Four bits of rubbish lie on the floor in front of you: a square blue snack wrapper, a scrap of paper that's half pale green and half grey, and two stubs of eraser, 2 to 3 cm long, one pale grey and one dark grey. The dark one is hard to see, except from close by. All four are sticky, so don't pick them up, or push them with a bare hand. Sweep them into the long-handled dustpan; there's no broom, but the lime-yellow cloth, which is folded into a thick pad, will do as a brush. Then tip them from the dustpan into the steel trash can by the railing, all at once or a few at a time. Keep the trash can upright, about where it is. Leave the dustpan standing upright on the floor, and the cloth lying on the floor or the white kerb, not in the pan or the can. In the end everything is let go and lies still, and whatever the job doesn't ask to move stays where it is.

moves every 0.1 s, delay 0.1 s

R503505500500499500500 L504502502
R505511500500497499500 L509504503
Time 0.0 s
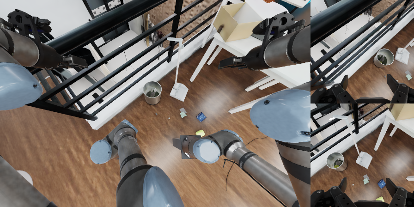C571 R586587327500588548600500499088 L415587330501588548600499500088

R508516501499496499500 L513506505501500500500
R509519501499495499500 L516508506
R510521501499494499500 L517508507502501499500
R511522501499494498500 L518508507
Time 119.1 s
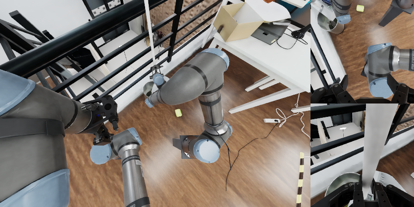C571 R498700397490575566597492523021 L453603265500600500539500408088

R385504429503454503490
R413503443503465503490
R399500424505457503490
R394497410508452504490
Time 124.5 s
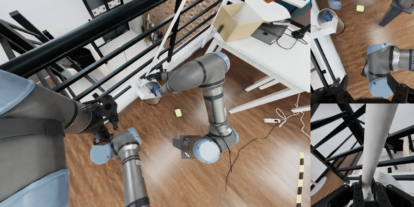C571 R477681382408533519535555576021 L453603265500600500539500408088

R515498516494501506490
R515499516494501506490
R516500517493501507490
R517500518493501507490
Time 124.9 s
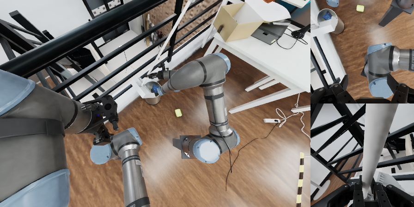C571 R481680386406529518533560573021 L453603265500600500539500408088

R518500519493501507490
R518500519493501507490
R515500516494500506490
R515500516494500506490
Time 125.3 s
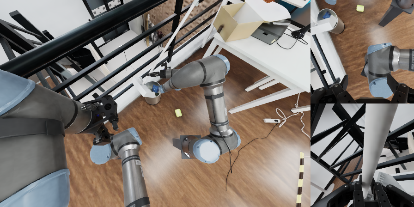C571 R485681390405525517530566569021 L453603265500600500539500408088

R516499516494500506490
R516499517493501506490
R517498518493501506490
R518498519493501506490
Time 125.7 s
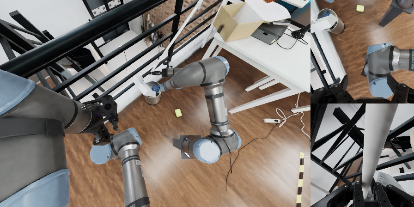C571 R489681394403521516526572565021 L453603265500600500539500408088

R518498519493501506490
R518498519493501506490
R518498518493501506490
R518498518493500506490
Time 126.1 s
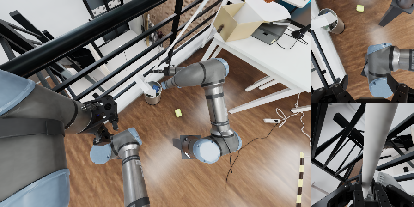C571 R492680398403517516523576561021 L453603265500600500539500408088

R518499518493500506490
R518499519493500506490
R518499519493500506490
R518499519493501506490
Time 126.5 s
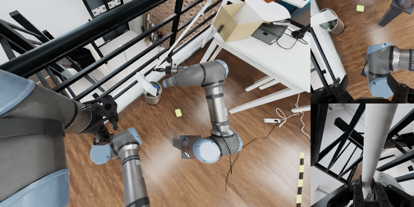C571 R497680403402513515519581555021 L453603265500600500539500408088

R518499519493501506490
R518500519493501506490
R518500519493501506490
R518501519493500506490
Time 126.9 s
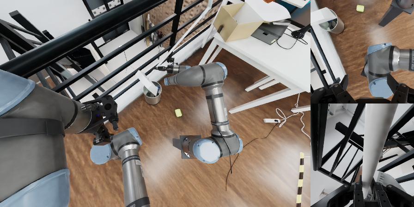C571 R500680407402509515516584551021 L453603265500600500539500408088

R518501519493500506490
R518502519493500506490
R517502518493500506490
R516502517493500506490
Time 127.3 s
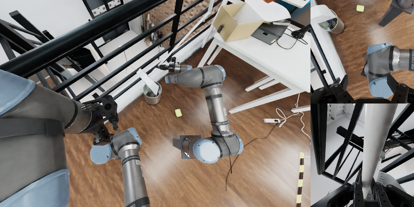C571 R504680411401505515512588546021 L453603265500600500539500408088

R516500516494500504490
R515498514496500503490
R514496513
R513495511
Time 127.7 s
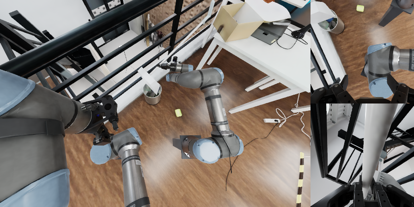C571 R508680415401502515508591542021 L453603265500600500539500408088

R512495510
R511495509
R510496508
R509496508
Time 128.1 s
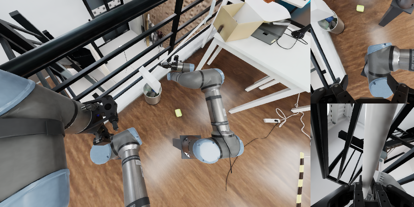C571 R511679417401502515508591541021 L453603265500600500539500408088

R508497507
R507497506
R507497506
R506497505
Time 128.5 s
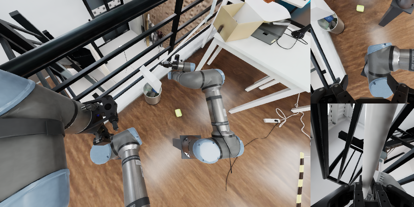C571 R512679419401502515508591541021 L453603265500600500539500408088

R506497505
R505498504
R505498504
R505498504
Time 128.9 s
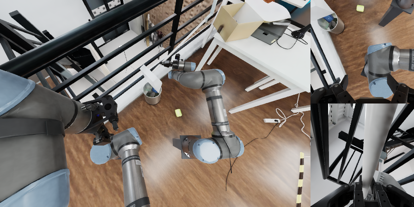C571 R513678420401502515508591541021 L453603265500600500539500408088

R505498504
R505498504
R504498503
R504498503
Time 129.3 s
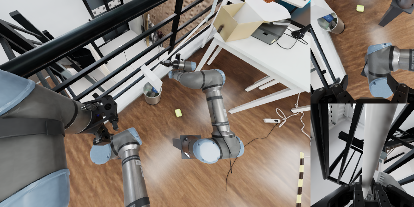C571 R514678421401502515508591541021 L453603265500600500539500408088

R504498503
R504498503
R504498503
R504499503
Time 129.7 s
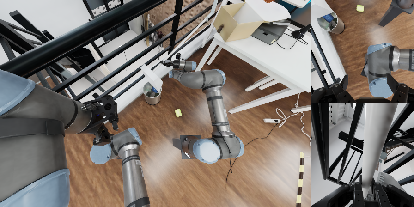C571 R515677421401502515508591541021 L453603265500600500539500408088

R504499503
R503499502
R502499502
R502499501
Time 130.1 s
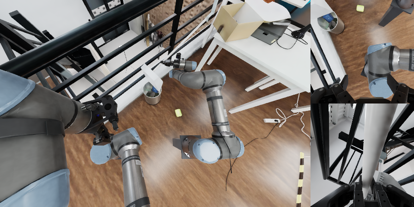C571 R515677422401502515508591541021 L453603265500600500539500408088

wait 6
R500500501
R503500505501502499490
R507501511502503498490
R512502519504505496490
R518502526506507494490
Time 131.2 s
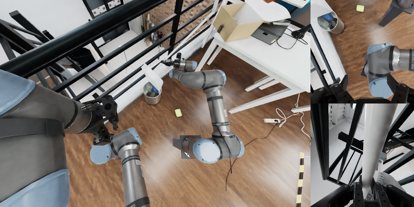C571 R517678423401502516509591541021 L453603265500600500539500408088

R523503532508508492490
R529506535509509489490
R534510537510509487490
R538515537511509484490
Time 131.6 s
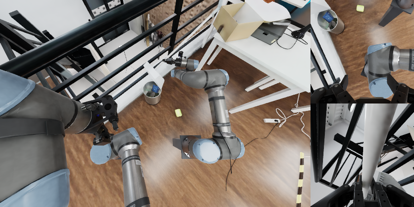C571 R522679430403507522517587546021 L453603265500600500539500408088

R541520535511508482490
R544525531511506481490
R545528525511504480490
R546531519510502479490
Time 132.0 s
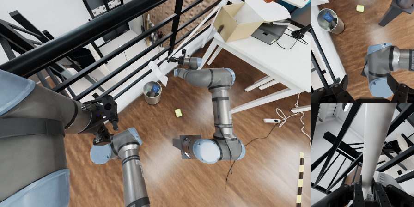C571 R531684438406518530532580551021 L453603265500600500539500408088

R545532513509500479490
R543531507508499480490
R539529503507498482490
R534526499506497485490
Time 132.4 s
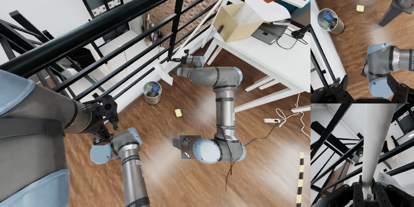C571 R543693442412533533547568557021 L453603265500600500539500408088

R527521497504497487490
R520515497503497491490
R513509497502498494490
R507504498501499497490
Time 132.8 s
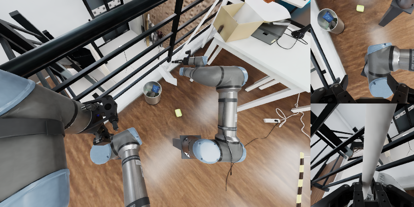C571 R549698442414540532551561560021 L453603265500600500539500408088

R504500499
R502498500
R501498500
R500497500
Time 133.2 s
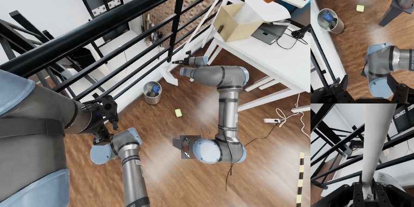C571 R550699442415541532552560561021 L453603265500600500539500408088

R500497500
R500498500
hold
hold
hold
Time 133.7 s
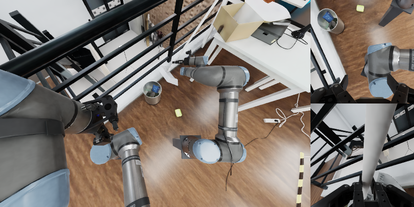C571 R550698442415541532552560561021 L453603265500600500539500408088

hold
R498506499501500499490
R494522496502500496490
R489546491504501492490
R482574483506501487490
R478601474509502482490
R476620464511503478490
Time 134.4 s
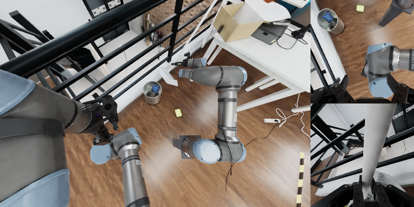C571 R548707440418545534556555562021 L453603265500600500539500408088

R481598469510502482490
R482605461511503480490
R485607453513504478490
R488614442515505475490
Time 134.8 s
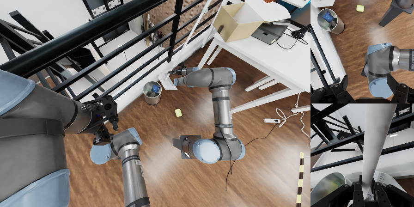C571 R543735431428556542566537565021 L453603265500600500539500408088

R492590451512504480490
R497586445513504479490
R503578440513504479490
R508574435514505478490
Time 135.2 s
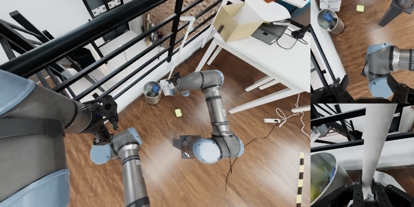C571 R541757419441562551574516566021 L453603265500600500539500408088

R512566432514505478490
R515555435513505480490
R515541444511504483490
R513529457508503487490
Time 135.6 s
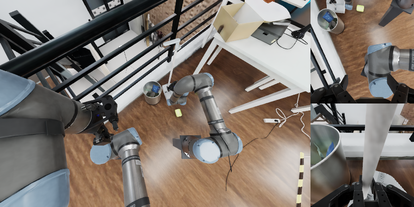C571 R543770406453565560577498564021 L453603265500600500539500408088

R509518471505502492490
R506511482503501495490
R503507489501501497490
R501505494
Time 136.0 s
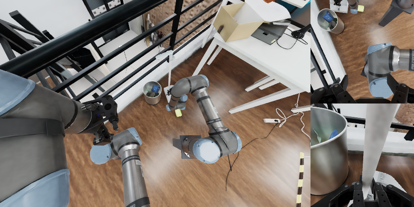C571 R546775398460565564578488562021 L453603265500600500539500408088

R500505496
R500504497
R500504497
R500503498
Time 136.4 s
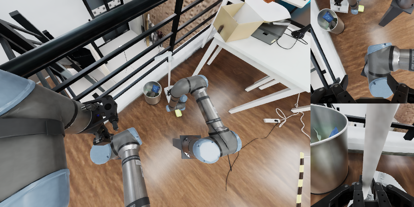C571 R546776397461566565578486561021 L453603265500600500539500408088

hold
hold
hold
hold
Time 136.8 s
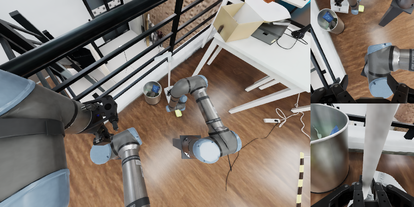C571 R546777397461566564578487561021 L453603265500600500539500408088

hold
R500505501
R500511501
R500517500
R500521500
R501523500
R501521500
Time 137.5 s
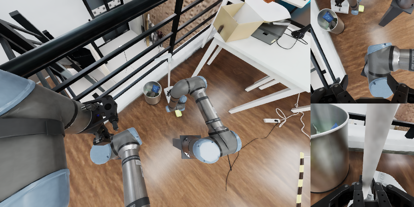C571 R546780397461566564578487561021 L453603265500600500539500408088

R501516500
R501510500
R501506500500500500540
R501503500500500500540
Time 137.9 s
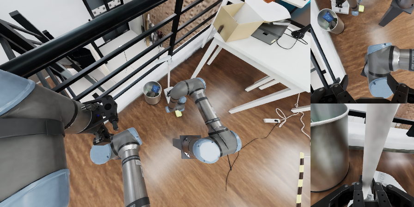C571 R546784397461566564578487561021 L453603265500600500539500408088

R501502500500500500540
R501501500500500500540
R501501500500500500540
R500501500500500500540
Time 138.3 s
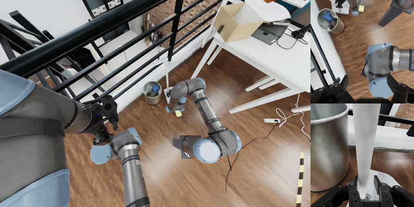C571 R546784397461566564578487561048 L453603265500600500539500408088

R500500500500500500532
R500500500500500500527
R500500500500500500526
R500500500500500500517
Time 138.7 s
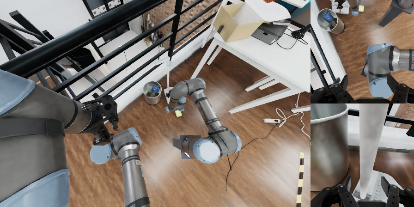C571 R546785397461566564578487561084 L453603265500600500539500408088

hold
hold
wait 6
R506481489
R512462479
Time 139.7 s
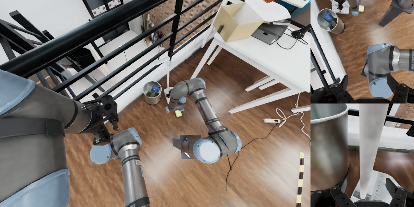C571 R546785397461566564578487561088 L453603265500600500539500408088

R518443470
R522430466
R524424462
R525421460
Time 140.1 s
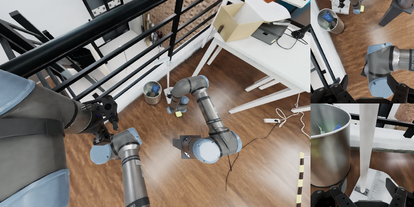C571 R551772389461566564578487561088 L453603265500600500539500408088

R519439469
R513457479
R508474489
R504486495
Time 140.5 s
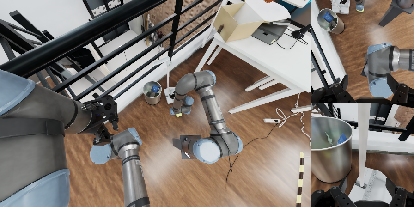C571 R555759382461566564578487561088 L453603265500600500539500408088

R502492499
R501495500
R500498501
hold
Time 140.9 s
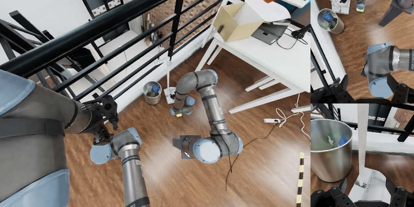C571 R556756381461566564578487561088 L453603265500600500539500408088

R499502501
R499502501
R499502501
R499502500
R499503499
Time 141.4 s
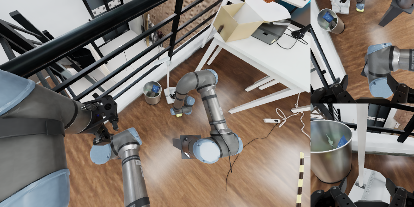C571 R556756382461565565578486561088 L453603265500600500539500408088

R500503499
R500502499
hold
hold
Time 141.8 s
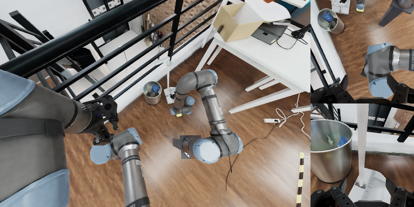C571 R555757382461566564578487561088 L453603265500600500539500408088

hold
hold
hold
hold
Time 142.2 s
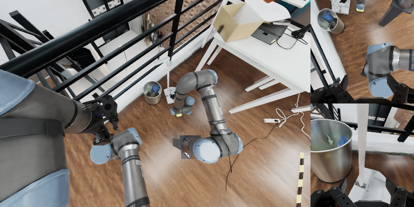C571 R555757382461566564578487561088 L453603265500600500539500408088

hold
hold
hold
hold
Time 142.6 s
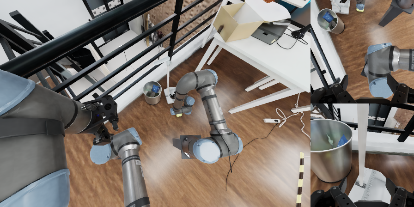C571 R555757381461566564578487561088 L453603265500600500539500408088

hold
hold
hold
hold
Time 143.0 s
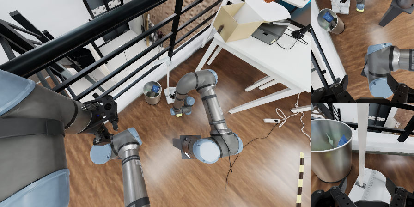C571 R555757381461566564578487561088 L453603265500600500539500408088

done
